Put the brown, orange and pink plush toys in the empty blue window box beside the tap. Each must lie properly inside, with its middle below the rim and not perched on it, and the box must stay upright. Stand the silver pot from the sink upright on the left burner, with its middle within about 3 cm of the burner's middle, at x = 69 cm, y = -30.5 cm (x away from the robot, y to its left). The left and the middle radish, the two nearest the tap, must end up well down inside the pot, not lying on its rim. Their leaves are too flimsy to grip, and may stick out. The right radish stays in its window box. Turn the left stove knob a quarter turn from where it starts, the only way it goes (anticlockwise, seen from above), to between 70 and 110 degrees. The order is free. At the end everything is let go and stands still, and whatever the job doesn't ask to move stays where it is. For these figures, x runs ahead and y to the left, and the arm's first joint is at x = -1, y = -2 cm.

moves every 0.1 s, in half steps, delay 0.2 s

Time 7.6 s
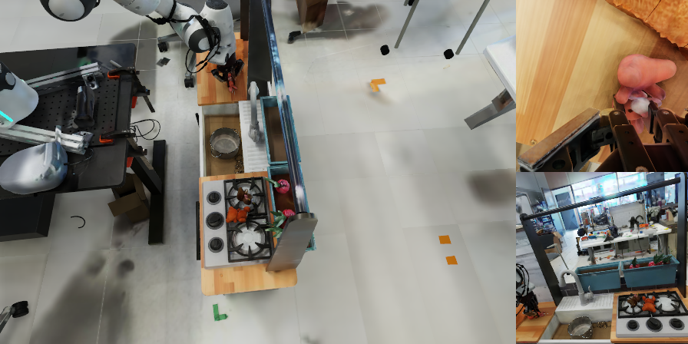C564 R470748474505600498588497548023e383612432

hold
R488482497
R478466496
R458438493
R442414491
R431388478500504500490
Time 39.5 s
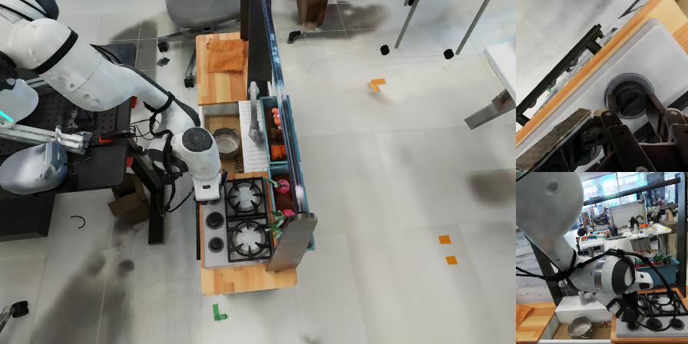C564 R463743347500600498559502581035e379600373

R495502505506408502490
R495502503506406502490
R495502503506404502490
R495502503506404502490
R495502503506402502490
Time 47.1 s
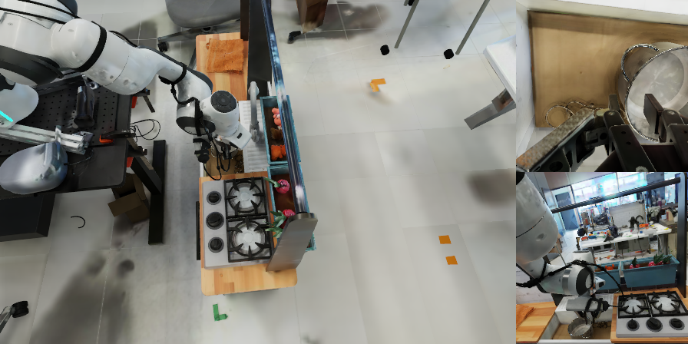C564 R468755397492599513481486597031e384612384

R512526501500500500469
R513512499500500500472
R508506500500498500482
R504506499502498501492
R501506498501498502494
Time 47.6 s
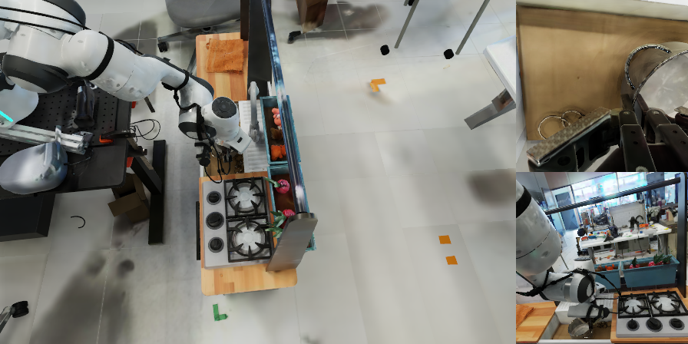C564 R468761398492599513481486597007e385618385

R501506498501498502494
R501506498501498502494
R500506500
R500506500
R498506499
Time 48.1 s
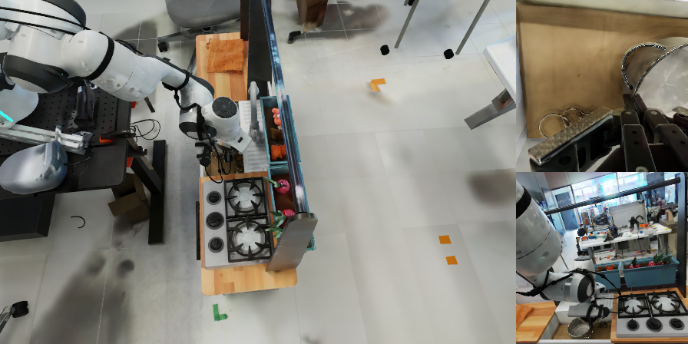C564 R469761398493599513481486597006e385619385

R498504499
R498504501
R498504501
R498504501
R498504501
R498504501
R498504501
R498504501
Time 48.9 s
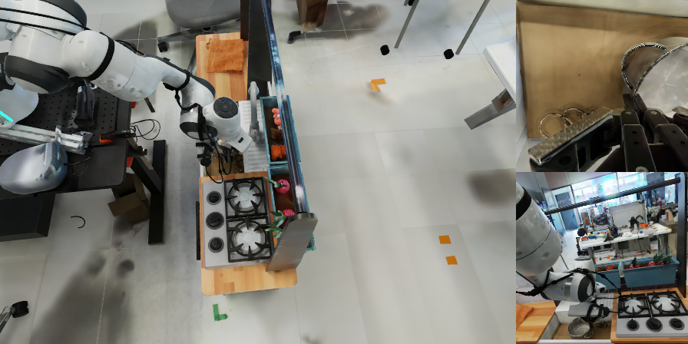C564 R469761398492599513481486597006e385619386

R498504501
R498504501
R498504501
R498504501
R498504501
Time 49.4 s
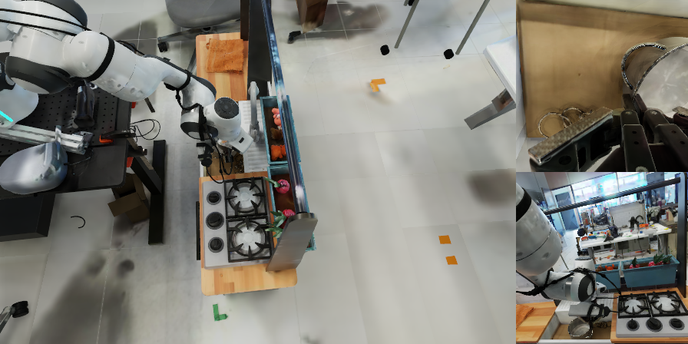C564 R469761398491599513480486597006e385619386

R496504501
R490484499
R482466499
R478430498
R476394498
R479348494
R483316494
R479298484498504499494
R471296476498506501494
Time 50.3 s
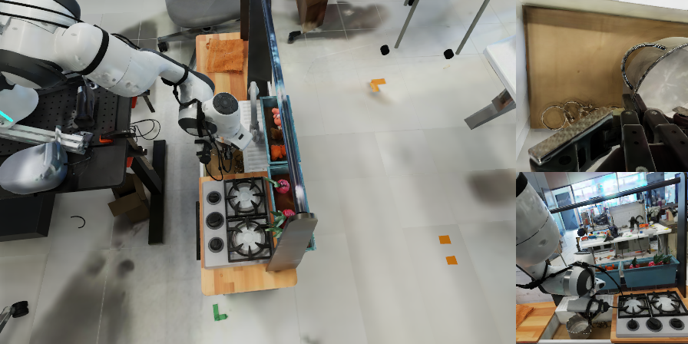C564 R469752398492599514480485597006e384611384

R471314445497514503494
R475336415495522503494
R482380380496532501494
R490418357494538500494
R498452342494544500494
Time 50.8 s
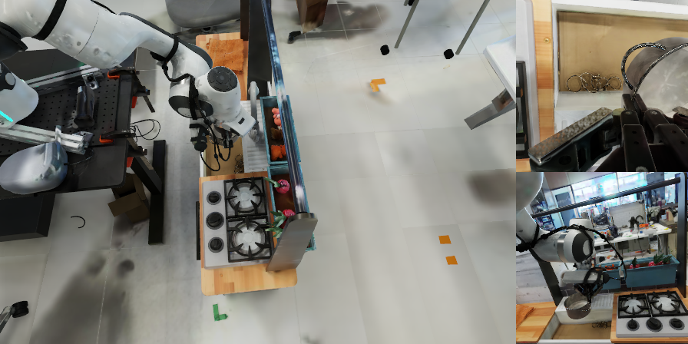C564 R472723389494599514484485598006e379590380

R505472338492546500494
R519480340492548498494
R531482343492548498494
R539494349492548498494
R545504352494546498494
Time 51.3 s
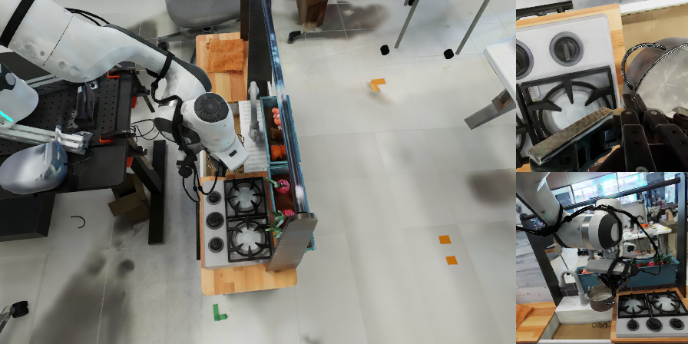C564 R473716359499599512508488599006e375588372

R546532386494538498494
R548554418497528497494
R543564455496520499494
R537564479496514499494
R530550489496512499494
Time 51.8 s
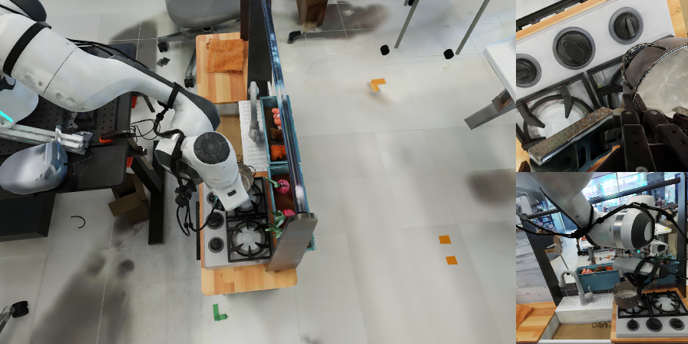C564 R478721337502599510527489596006e376600367

R525532492494510498494
R520510489494508500494
R500500500500500500494
hold
hold
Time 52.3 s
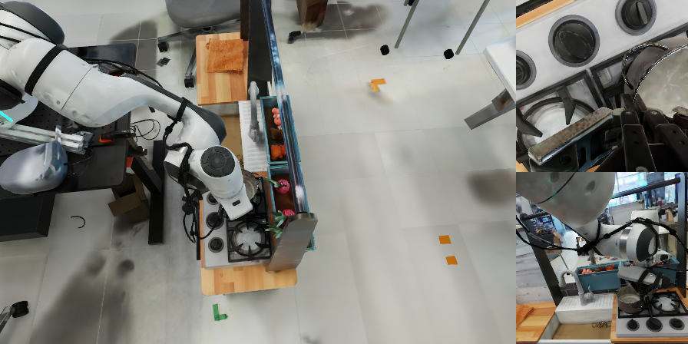C564 R481729336503599511529489595006e378612367

hold
R498500501500500500526
R498500501500500500526
R498500501500500500525
R500494500500502500516
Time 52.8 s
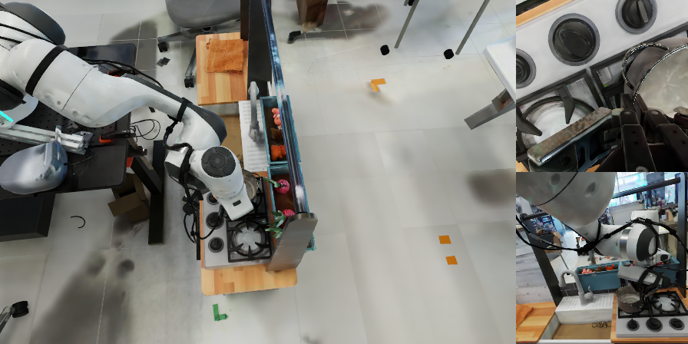C564 R481729336503599511528489595012e378612367

R503488497498502499506
R503488497
R503488497
R503488497
R503488497
R503488497
R503488497
R503488497
R503456495
R500428492499500498500
